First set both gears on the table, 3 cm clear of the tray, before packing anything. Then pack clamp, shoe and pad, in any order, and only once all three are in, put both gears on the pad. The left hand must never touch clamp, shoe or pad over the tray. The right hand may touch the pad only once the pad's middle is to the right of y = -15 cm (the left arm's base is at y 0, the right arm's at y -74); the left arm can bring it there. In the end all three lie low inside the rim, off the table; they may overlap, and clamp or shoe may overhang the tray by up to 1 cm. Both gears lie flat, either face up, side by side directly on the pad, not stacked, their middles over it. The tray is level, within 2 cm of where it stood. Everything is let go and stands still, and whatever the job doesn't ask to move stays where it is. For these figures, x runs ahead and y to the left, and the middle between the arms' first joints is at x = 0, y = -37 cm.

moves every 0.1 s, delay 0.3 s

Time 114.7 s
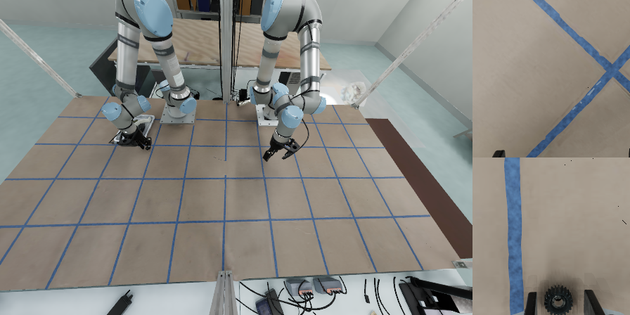C560 R365700377500600500400500497038 L560672352500600500429500430088

R501500501500500500462
hold
R500496500500500500473
R500493500500500500479
R500487500500500500479
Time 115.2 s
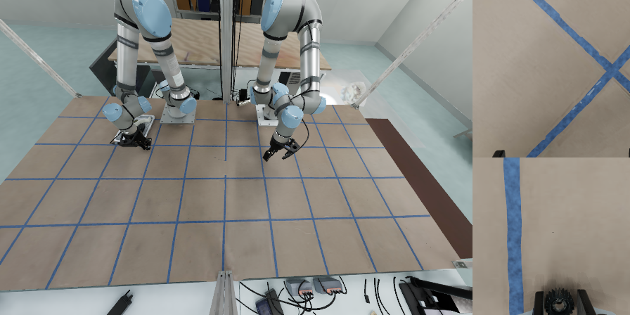C560 R365701377500600500400500497021 L560672352500600500429500430088

R499482499500500500479
R499479499
R499477499
R499476499
R499475499
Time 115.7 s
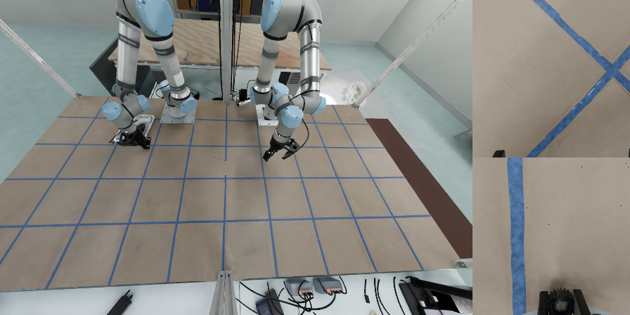C560 R365698377500600500400500497021 L560672352500600500429500430088

R499481499
R499486499
R499492499
R499495499
R499497499
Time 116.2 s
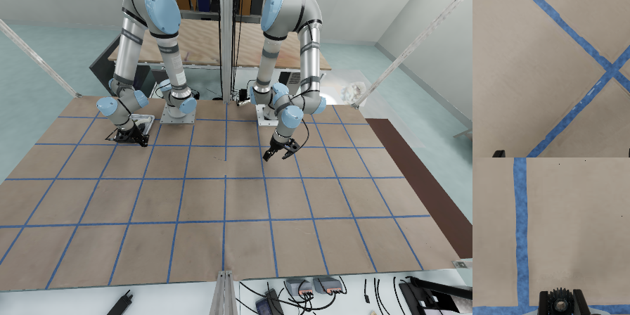C560 R365692377500600500400500497021 L560672352500600500429500430088

R499498499
R499498500
hold
hold
R495500505
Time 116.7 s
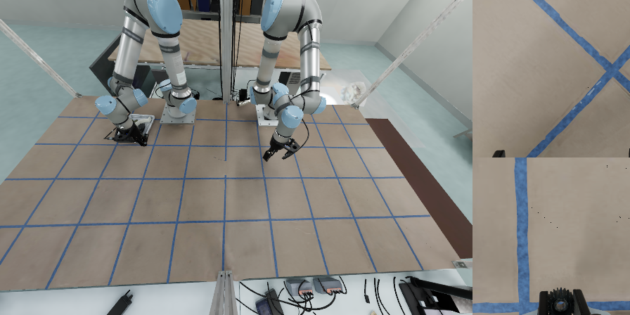C560 R365691377500600500400500497021 L560672352500600500429500430088

R483499518
R469498538500501500490
R457499562500502500490
R450499583500503500490
R450501597500504500490
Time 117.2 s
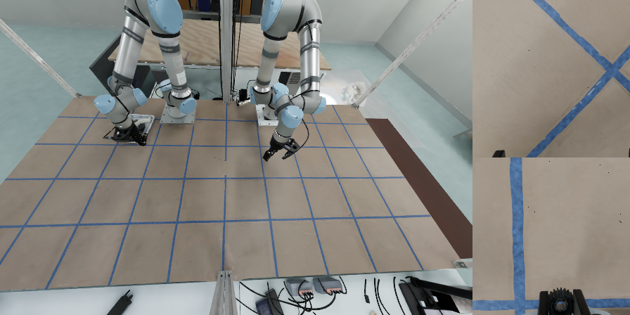C560 R362690379500600500400500497021 L560672352500600500429500430088

R457503603500504499490
R468505599500504499490
R479506587500504499490
R488506566500503500490
R494505543
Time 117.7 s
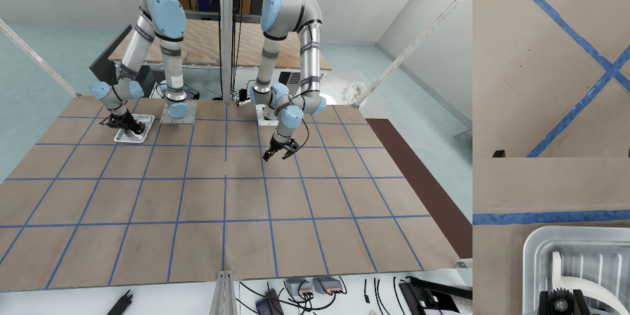C560 R346689408500600500400500501021 L560672352500600500429500430088

R498504525
R500503513
R501502506
R502502503
R502502501
